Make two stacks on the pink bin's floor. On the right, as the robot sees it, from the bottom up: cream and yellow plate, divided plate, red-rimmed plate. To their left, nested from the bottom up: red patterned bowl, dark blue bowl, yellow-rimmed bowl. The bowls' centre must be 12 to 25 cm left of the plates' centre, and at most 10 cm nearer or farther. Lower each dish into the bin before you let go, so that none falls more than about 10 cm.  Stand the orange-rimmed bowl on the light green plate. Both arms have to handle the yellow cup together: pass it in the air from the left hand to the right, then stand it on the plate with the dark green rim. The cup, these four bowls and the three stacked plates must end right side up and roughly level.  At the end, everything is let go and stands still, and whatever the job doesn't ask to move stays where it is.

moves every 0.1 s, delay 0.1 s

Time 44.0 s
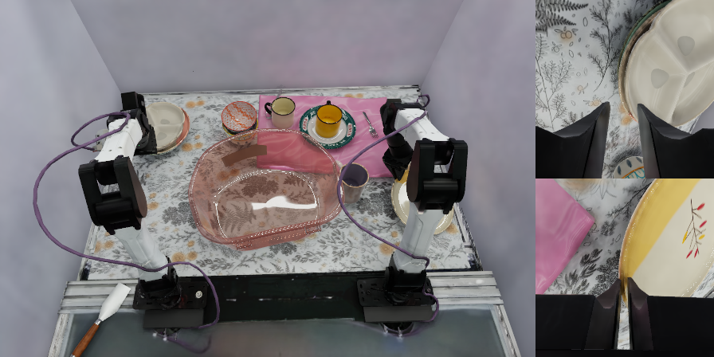C559 R596730387545589495562465430004 L399720411463588530481461590028

R512466493501498493500
R513466493501498493497
R513466493501498492497
R513467493501498492497
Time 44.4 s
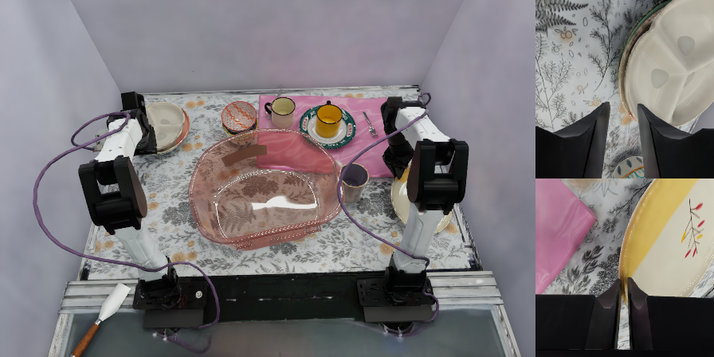C559 R596729387544590495562466429003 L399720411463588530481461590028

R514468493501498492497
R514472491500498492497
R514480491499498492497
R513491492497499492497
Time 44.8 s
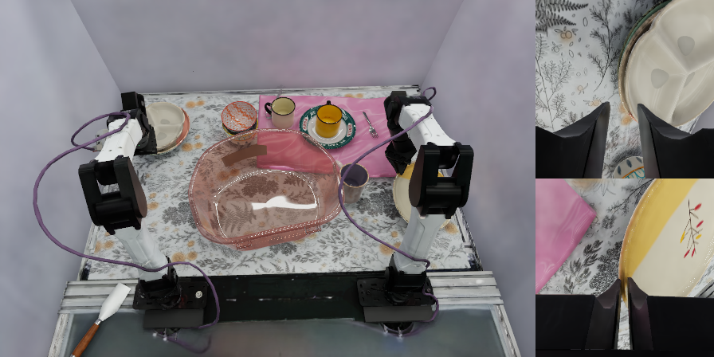C559 R596722387544590499563469429004 L399720411463588530481461590028

R511499495497500493497
R508502499498500494497
R506503501499500496497
R503504502
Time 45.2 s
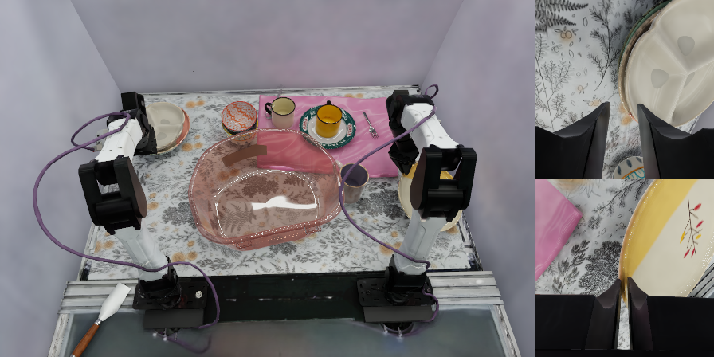C559 R598719385548588498562464430004 L399720411463588530481461590028

R501505502
R500505502
R499506502
R499506502
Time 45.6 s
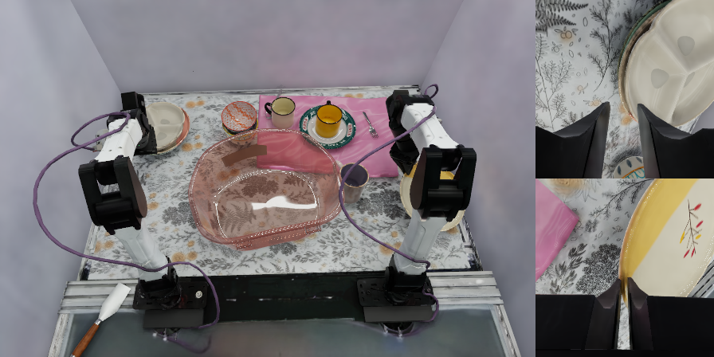C559 R599719385550587498561463430004 L399720411463588530481461590028

R499505502
R499503502
R499502501
hold
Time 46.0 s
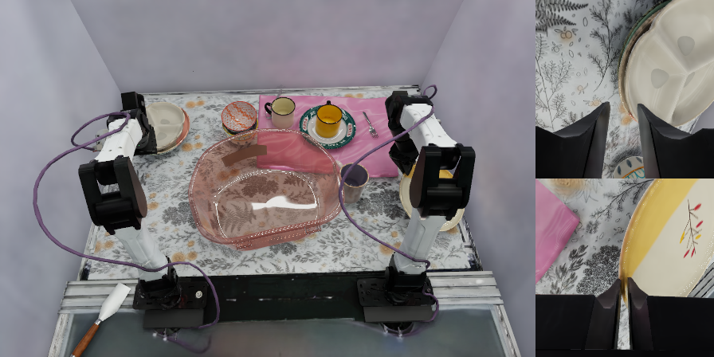C559 R599720386550587497561462430004 L399720411463588530481461590028

hold
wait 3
R491495496499494500497
R483489494498488500497
R468479489497478500497
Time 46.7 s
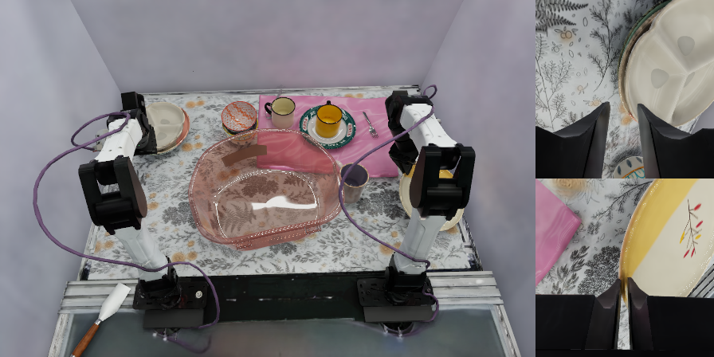C559 R599720386550587498562463431004 L399720411463588530481461590028

R455469484497469499497
R441455479498460499497
R435446476498455499497
R431444475498452499496
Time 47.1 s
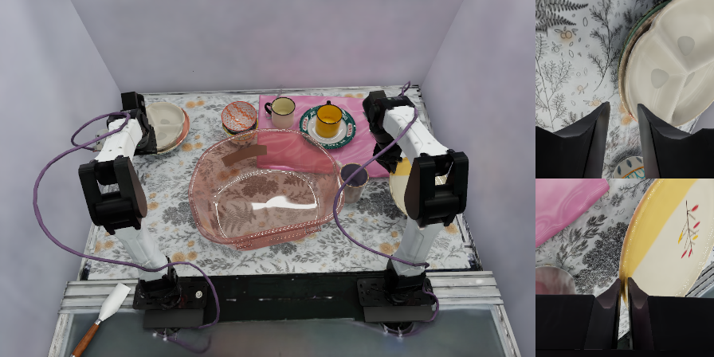C559 R584713384549586512579461453004 L399720411463588530481461590028

R431446475497452499496
R430445480498452499496
R428443485500452501496
R425442485503453503496
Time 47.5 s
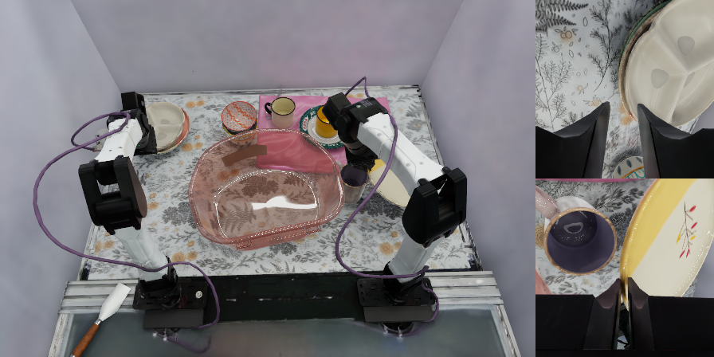C559 R561699378540586532591458498004 L399720411463588530481461590028

R424444484503455504496
R421450482504459505496
R417457482505463505496
R412473480505470505496
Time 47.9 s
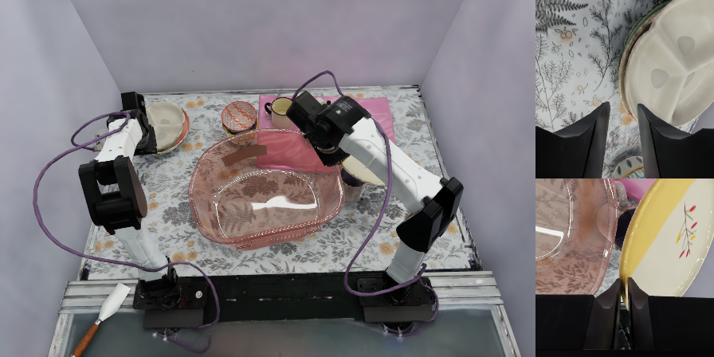C559 R537682374520584551584459536004 L399720411463588530481461590028

R409483477505475506496
R412494475506482508496
R417498475507488509496
R429509481506495509496
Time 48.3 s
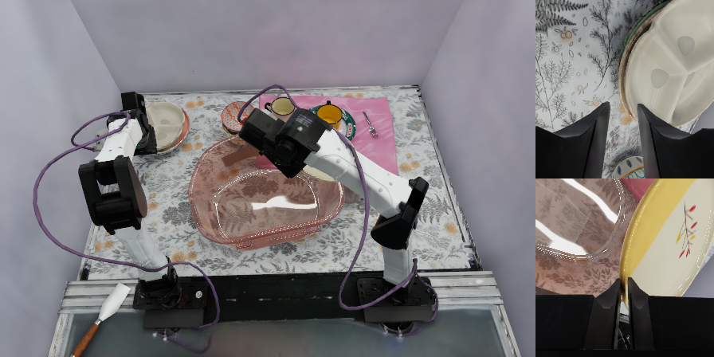C559 R509679365502583556571459558004 L399720411463588530481461590028

R437516488506500509496
R452532497503505507496
R459542503501508507496
R468551509499511507496
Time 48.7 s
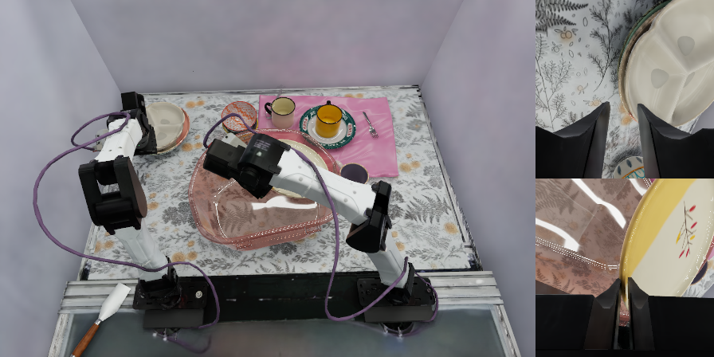C559 R492689359500584555568460561004 L399720411463588530481461590028

R475561510496512505496
R479567511494512504496
R480569510492512504496
R482562509493510506496
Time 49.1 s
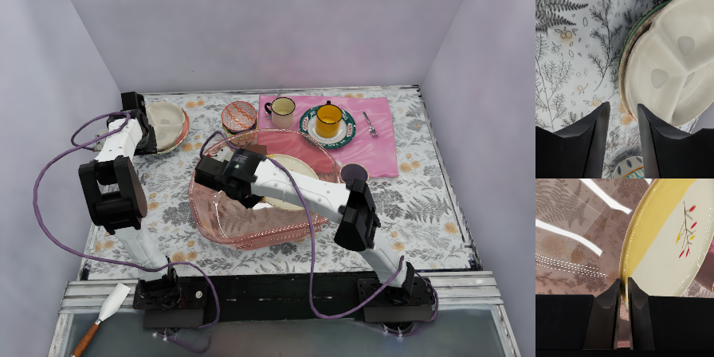C559 R488708360508585551572460556004 L399720411463588530481461590028

R485555505495508507496
R487548501497505507496
R487543500499503507496
R489541501500502505496
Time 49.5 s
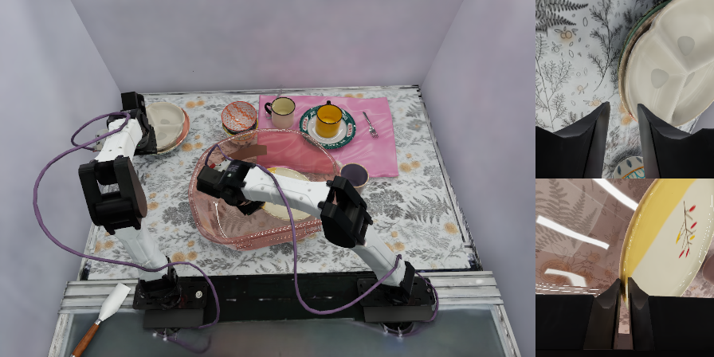C559 R487725363513587548575460552004 L399720411463588530481461590028

R491542502501501504496
R493537502501501503496
R492535502500501504497
R488527499498501506497
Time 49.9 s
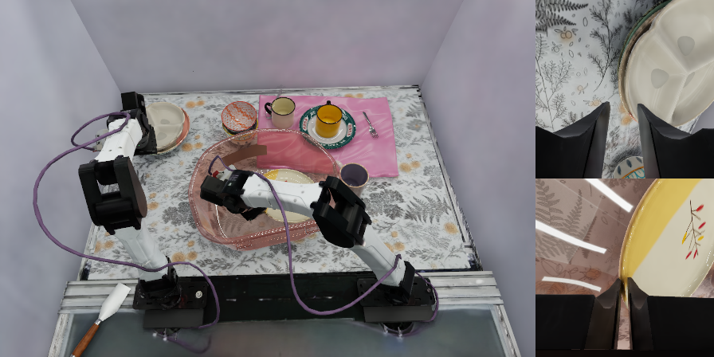C559 R489734364516585551574456550004 L399720411463588530481461590028

R487522497497501507496
R488519497496501507496
R488518496496501507496
R488518495495501507496
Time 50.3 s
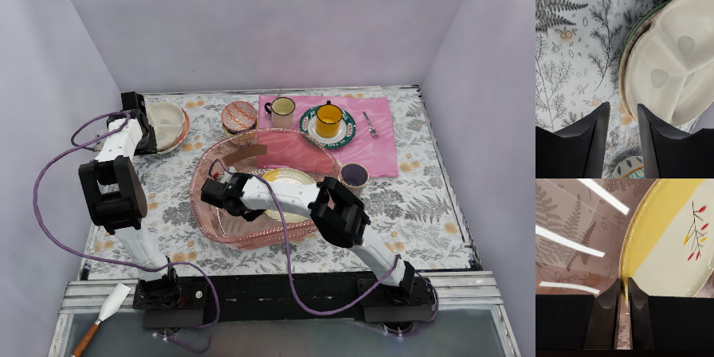C559 R489735365516584552574455550004 L399720411463588530481461590028

R488518495495501507496
R488516495495501507496
R488514495495501507496
R489511494495501506496
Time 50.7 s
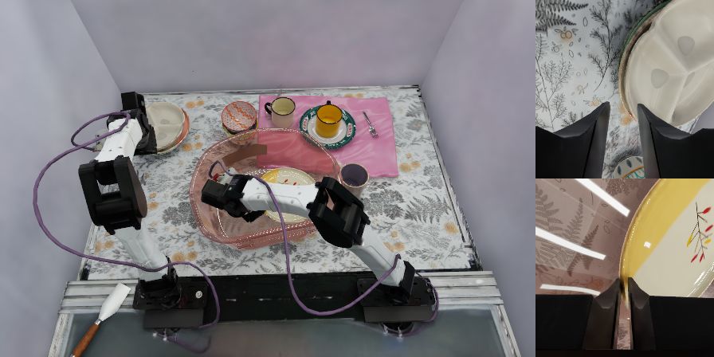C559 R488738365515583553575455549005 L399720411463588530481461590028

R491507494495501506495
R492503495495501505495
R493501494496500505495
R494500494497500503495
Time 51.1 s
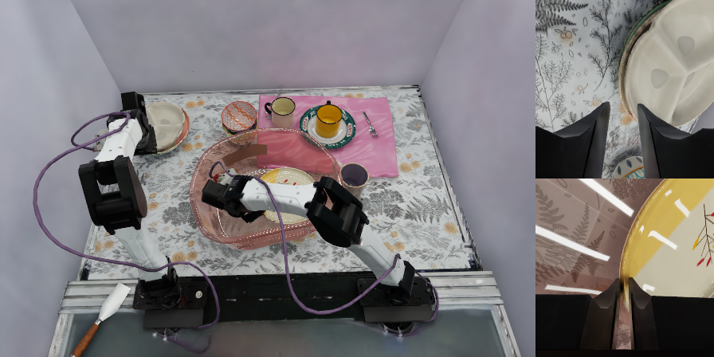C559 R487740365514585551576457549006 L399720411463588530481461590028

R495500494497500502494
R497499495
R498498496
R498498497
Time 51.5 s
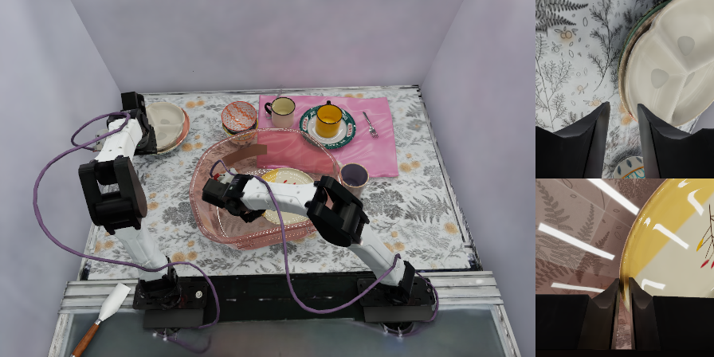C559 R487740365512586549577460550006 L399720411463588530481461590028

R499497498
R499497499
R500497499
R500497499
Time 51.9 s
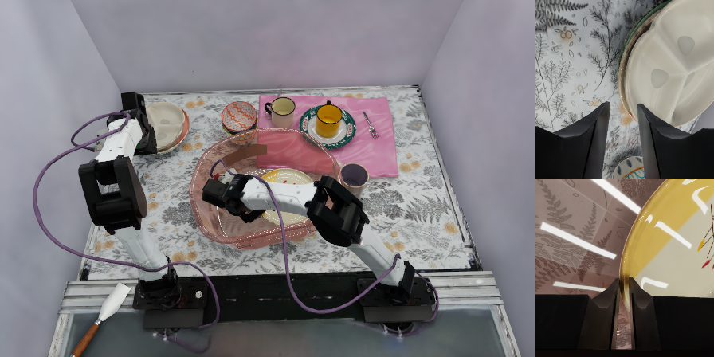C559 R486740364512587549578461550006 L399720411463588530481461590028

R500497500
R501498500
R501498500
R502499501
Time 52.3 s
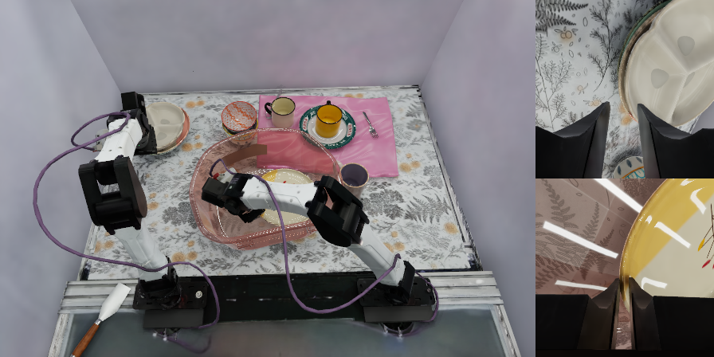C559 R486740364511587548578462550006 L399720411463588530481461590028

R502499501
R502499501
R502499501
R502499501
R502500501
R502500502
R502500502
R502500502501500499528 L499508505501500500500
R502500502501500499528 L499516510503499500500
R502499502501500499524 L498524515504499500500
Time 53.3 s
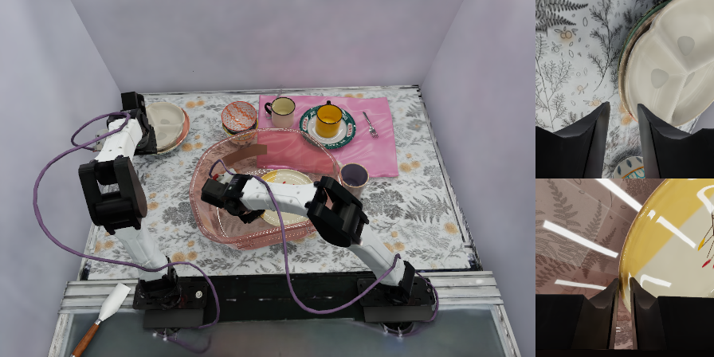C559 R486740363511587547578463551020 L399720412463588531481461590028

R503499503 L498532517504499500500
R499491501 L498534513
R496483499 L499530510
R493467497502500500500 L499524509
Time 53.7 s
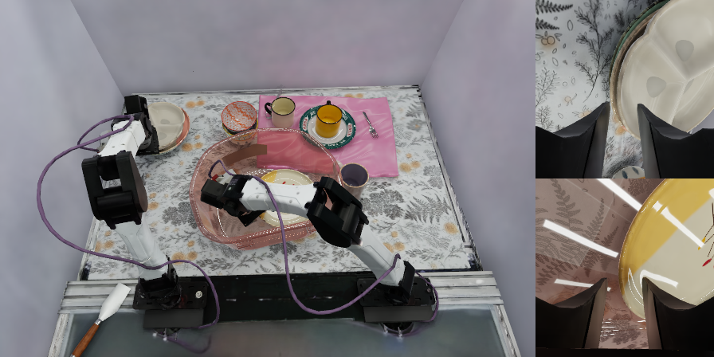C559 R485739363511587547578463551033 L398726416463587533482458589028

R493455494502499501500 L499521508
R501440494502499502500 L500518504
R508429496503498502500 L500515501
R516415499503498504500 L500511499
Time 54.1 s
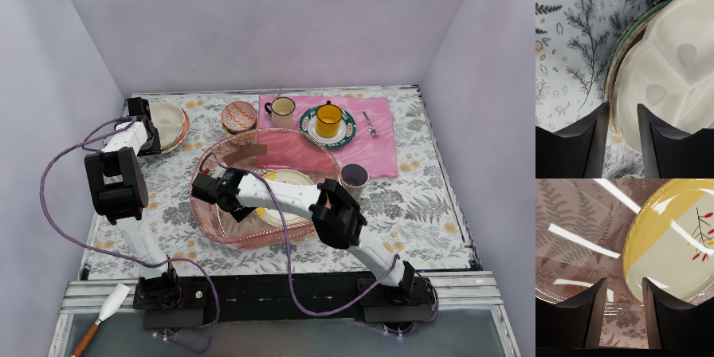C559 R481729362508587548578464552033 L398730419463586534482457589028

R519401501504496507500 L500510498
R527396502505495509500 L501510497
R536401503504494510500 L501510497
R553419505504494509500 L501508497
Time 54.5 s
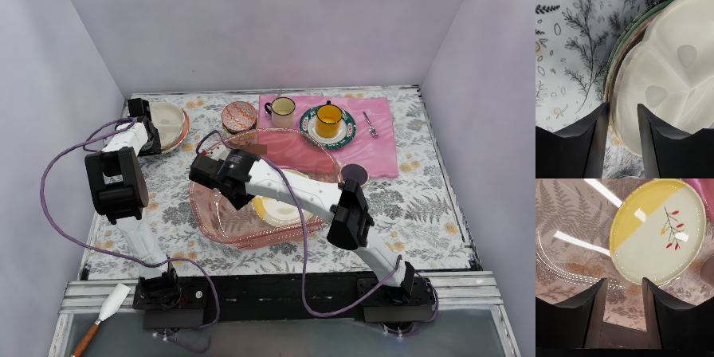C559 R482705361499586552579469553033 L398731419463586534481457588028

R563435508503494510500 L500504499
R573453511504492511500
R573465513505489514500
R569474515506485517500
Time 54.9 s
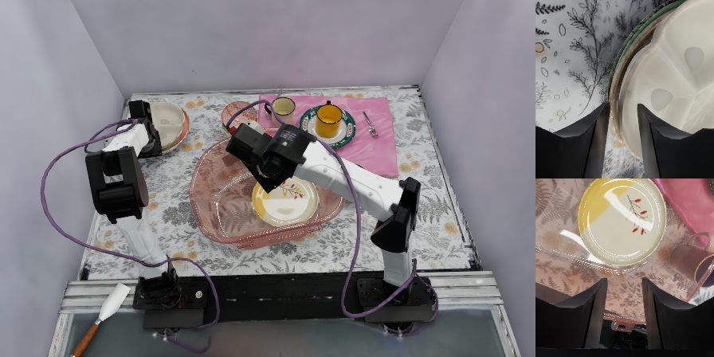C559 R502686363490584553579474556033 L398733419463587534480457588028

R564477517508481520500
R561479517509479520500
R561481516510477519500
R561484512510477518500
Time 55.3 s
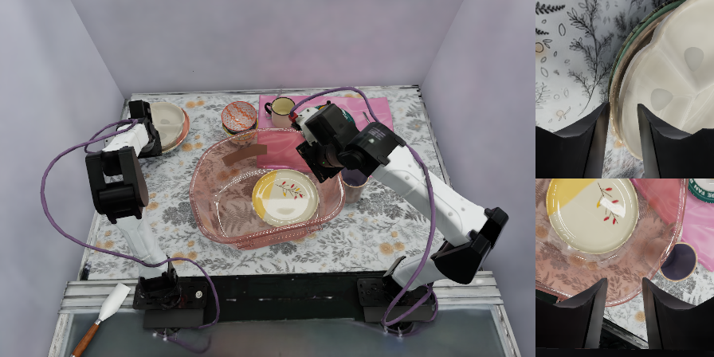C559 R529680366473580554578485561033 L398733419463586534480457588028

R560489508509476518500
R550492505510477519500
R539493504511477521500
R522496505512480519500
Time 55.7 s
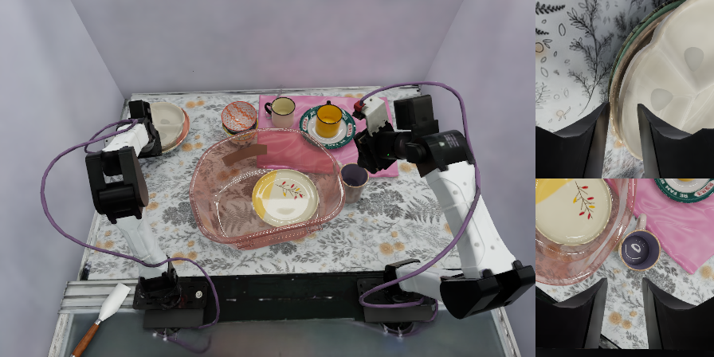C559 R555677371457570557576494565033 L398733419463586534480457588028

R512496507513484517500
R502500503508490511500
R499502500504496506500
R497501500503498503500
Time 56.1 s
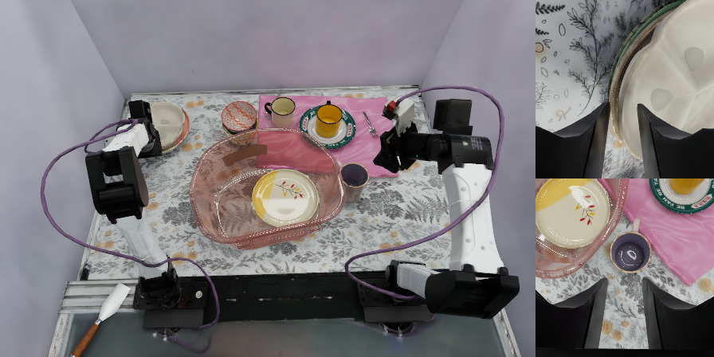C559 R562677372445561557572501569033 L398733419463587534480457588028

R498501500502498502500
R498501500503498502500
R498500500503498502500
R497500500503498502500
R497500500503498502500
R497500500503498502500
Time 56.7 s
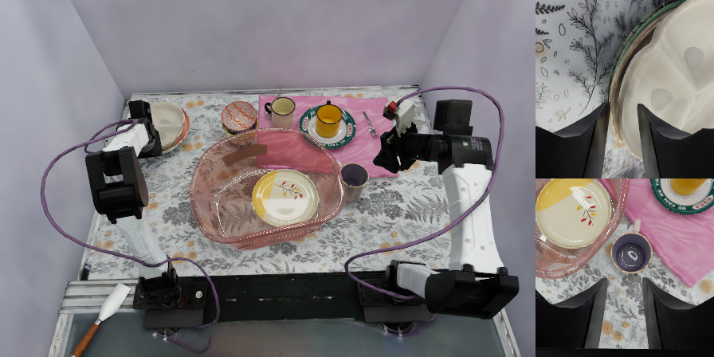C559 R562678372444561556572501570033 L398733419463587534480457588028

R498498501502498502500
R499498501
hold
hold
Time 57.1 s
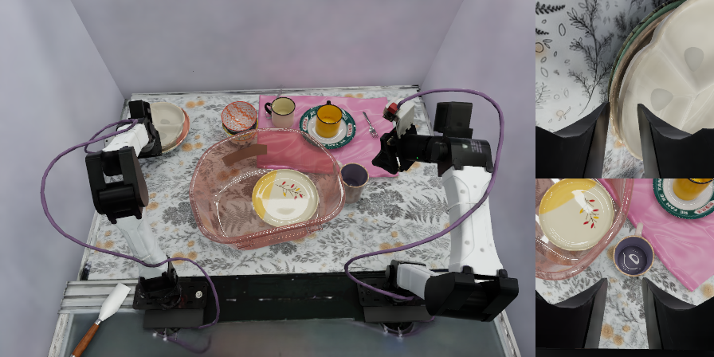C559 R562677372442559557571501571033 L398733419463587534480457588028

hold
hold
hold
L500500500500500500473
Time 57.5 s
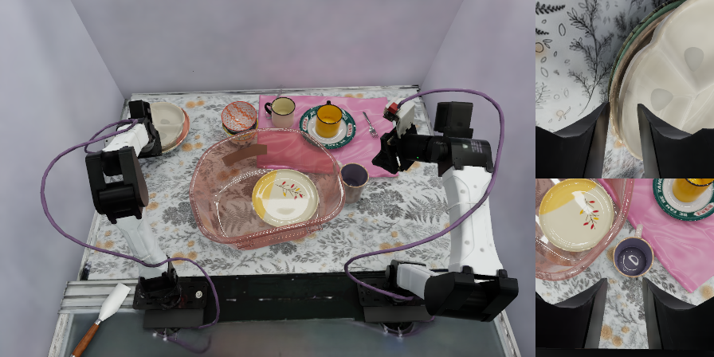C559 R561677372442558557570501571033 L398733419463587534480457588028

L500500500500500500473
L500500500500500500484
hold
hold
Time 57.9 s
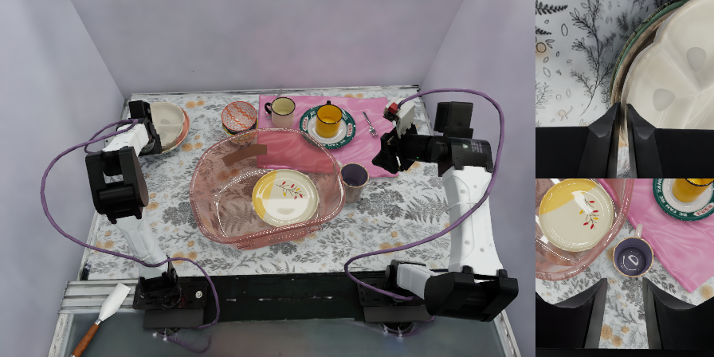C559 R562677372442558557570501571033 L398733418463587533481458589005

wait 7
L499492506503500501496
L498484511506500501496
L497469516509499502496
L496454520512499502496
L496447520512499502496
L496440520512499502496
L496443521513499502496
L495446523515499503496
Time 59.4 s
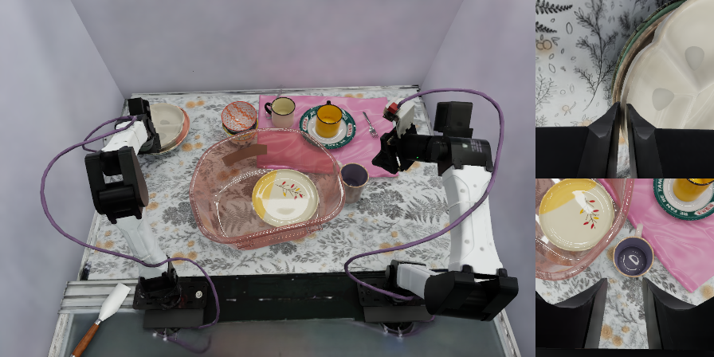C559 R562677372442558556570501571033 L398731417463588530480461590005

L495449524516499503496
L495451525517499503496
L495450526517499503496
L494450527518499503496
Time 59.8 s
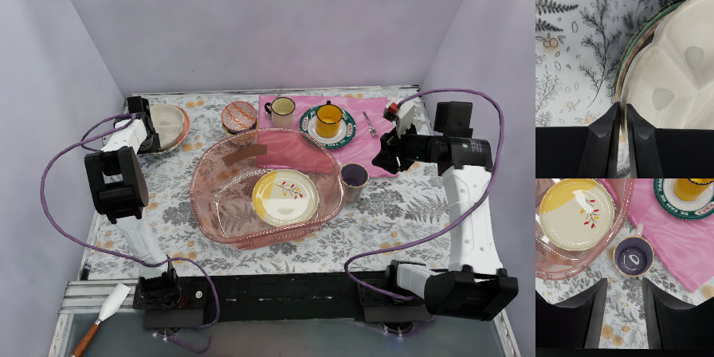C559 R561677372442559556570502571033 L398730416464589529480463591005

L495452526517499503496
L496458521515499503496
L497469516512499502496
L498483510508499501496
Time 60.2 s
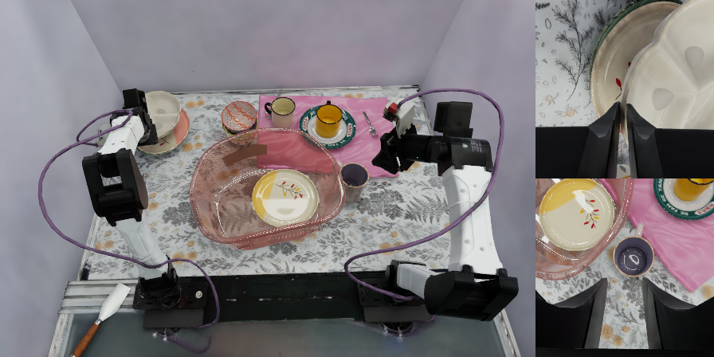C559 R561677372442559556570502571033 L397720421462584538481453586005

L499498505
L499508501
L500510499
L500510498
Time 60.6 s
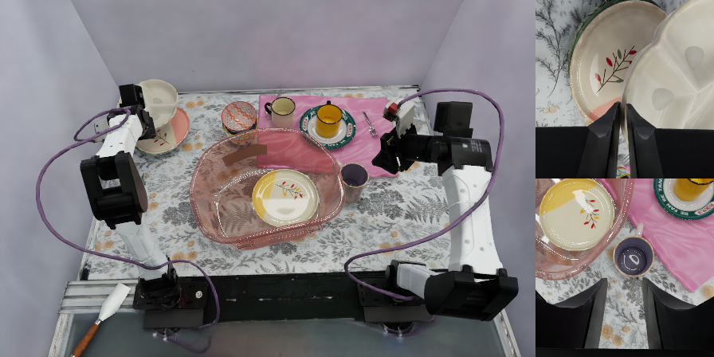C559 R562678372442559556570502571033 L397716424461581543481447583005

L500510498
L500510498
L500510498
L500509498
L500509498
L500509498
L507504494497504500496
L513498489496508501496
L528485480495516502496
L541471473494524503496
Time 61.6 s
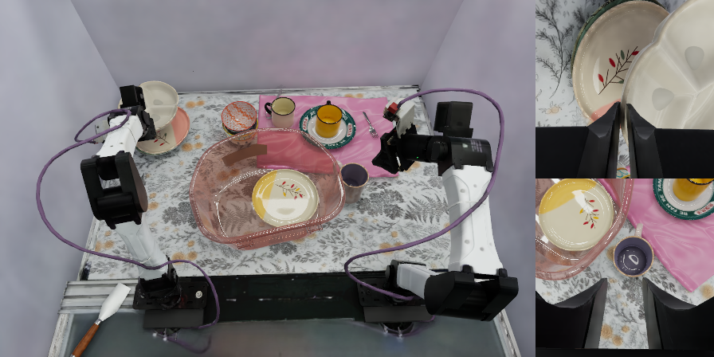C559 R562677372442559556570501571033 L397717423461582542482448584005

L558452462494534504496
L569436455495540504496
L575429450495544503496
L576433445492546503496
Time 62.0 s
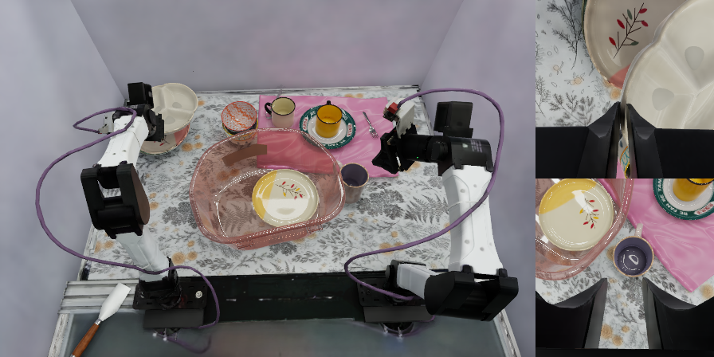C559 R562677372442559556570501571033 L411707416469582547507452588005

L576441443489546503496
L575444442489546503496
L576453435489543502496
L577460427489540502496
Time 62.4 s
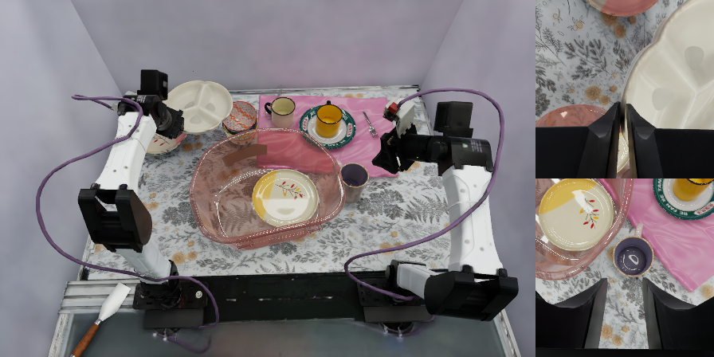C559 R562677372442559556570501571033 L432691405484584551544459580005

L576475423491531500496
L574487423492522498496
L570503429495513496496
L564518435496505495496
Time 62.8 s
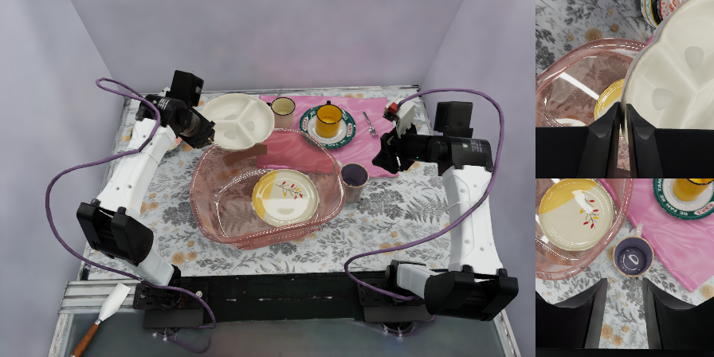C559 R562677372442559556570501571033 L458683388499586551568463564005

L553537444496500497496
L548545456497498498496
L538551471499496500496
L531554481501495501496
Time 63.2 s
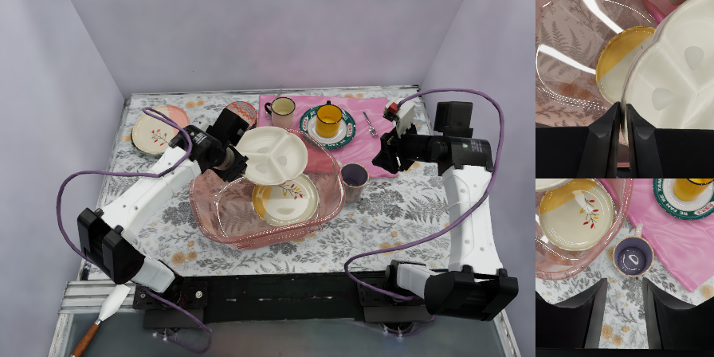C559 R562677372442559556570501571033 L477696369503589546573467560005

L523556489502495503496
L518561494501495504496
L512559497500496505496
L508557498500497504496
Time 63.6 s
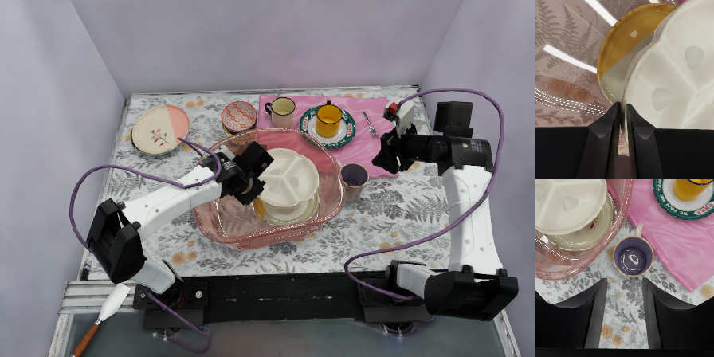C559 R562677372442559556570501571033 L485714364500589546573469561005

L501548497500499503496
L498542497
L495533496500500502496
L493528495
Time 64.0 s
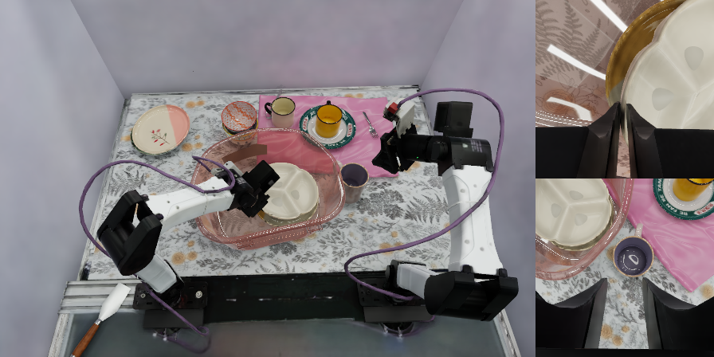C559 R562677372442559556570501571033 L486729363498589545573470562005

L492518494499500504496
L491512493498500505496
L490509492497501506496
L490508492497501506496
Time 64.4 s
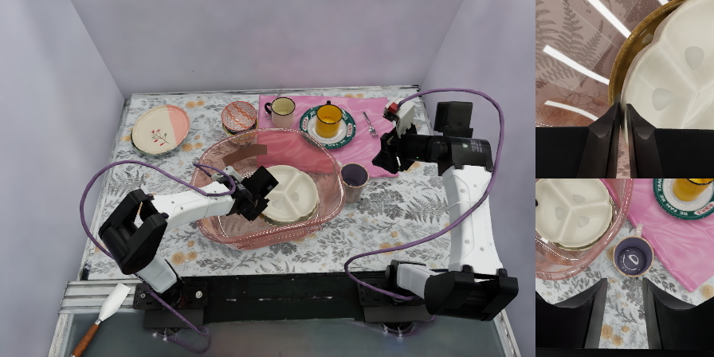C559 R562677372442559556570501571033 L486733363499589546572469562005

L490509492497501506496
L490509492497501506496
L490509492497501506496
L490508492497501506496
L490508492497501506496
L490508492497501506496
L490508493496501506496
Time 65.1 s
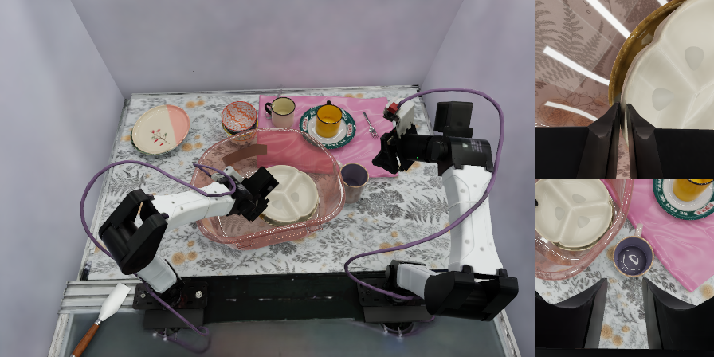C559 R562677372442559556570501571033 L486733363499588547572469562005

L490508493496500505496
L491507493496500505496
L491507493496500505496
L491507493496500504496
L492506493496501504496
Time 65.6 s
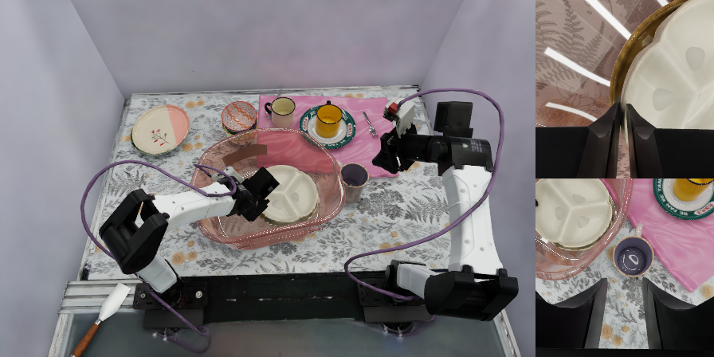C559 R562677372442559556570501571033 L486734363498588547572469562005

L492505493497501504496
L493505494497501504496
L494504495497501503496
L495504495498501503496
L495503495498501502496
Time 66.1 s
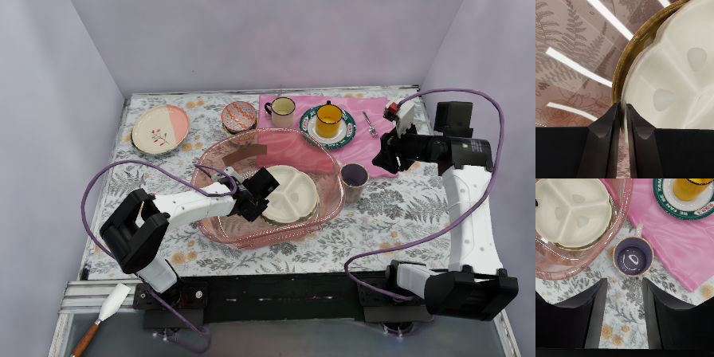C559 R562677372442559556570501571033 L485734362497589546572470562005

L496503495498501502496
L495503496498501502496
L496503496498501502496
L496503496
L497503496
L497503496
L497502496
L498502497
L498502497
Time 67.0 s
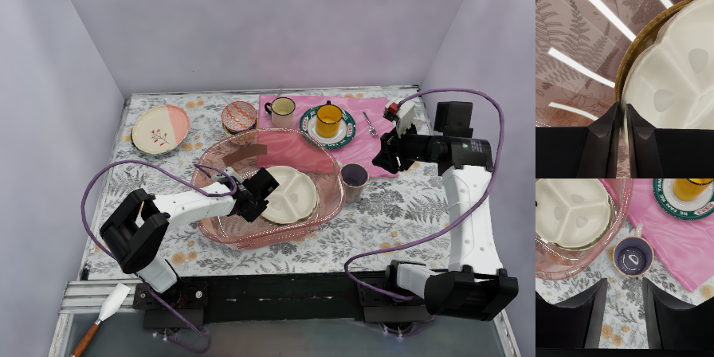C559 R562677372442559556570501571033 L485734362496589546573471562005

L498502497
L498502497
L498502497
L498502498
L499501498
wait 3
